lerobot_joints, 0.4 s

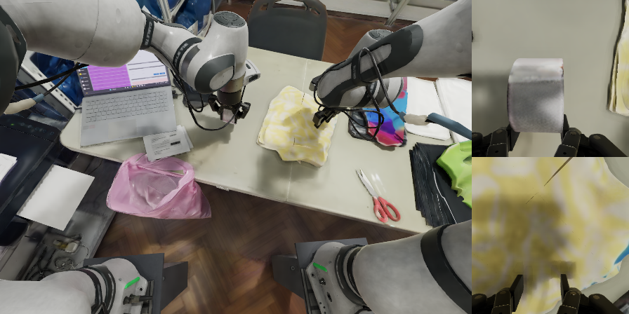R joints -9 17 1 -138 -2 155 -34, 490 -386 61, -1 0 -100, 45 -89 0, 48. L joints -7 33 -29 -111 22 137 -29, 505 -30 91, -1 0 -100, -35 -94 1, 50. Camera 71 -3 717, 41 -6 -91, -7 -100 3
{"right_j1.pos": -8.8, "right_j2.pos": 17.2, "right_j3.pos": 1.1, "right_j4.pos": -137.9, "right_j5.pos": -1.5, "right_j6.pos": 154.7, "right_j7.pos": -33.8, "right_grip.pos": 54, "left_j1.pos": -6.8, "left_j2.pos": 32.6, "left_j3.pos": -29.0, "left_j4.pos": -111.2, "left_j5.pos": 21.7, "left_j6.pos": 137.3, "left_j7.pos": -28.8, "left_grip.pos": 56}

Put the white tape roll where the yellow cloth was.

{"right_j1.pos": -9.0, "right_j2.pos": 17.0, "right_j3.pos": 1.1, "right_j4.pos": -138.5, "right_j5.pos": -1.5, "right_j6.pos": 155.2, "right_j7.pos": -34.0, "right_grip.pos": 56, "left_j1.pos": -9.4, "left_j2.pos": 38.0, "left_j3.pos": -26.4, "left_j4.pos": -107.1, "left_j5.pos": 24.6, "left_j6.pos": 138.7, "left_j7.pos": -29.8, "left_grip.pos": 11}
